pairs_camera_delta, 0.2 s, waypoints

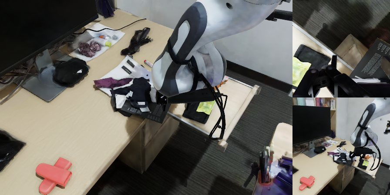R 100 37 903, -5 65 76, -99 4 -11, 75. Camera 763, 0 -67 -75

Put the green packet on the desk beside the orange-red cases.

position x=+66 y=-26 z=+46 rotation rx=-0.9 ry=+9.9 rz=+10.6 grip=+1
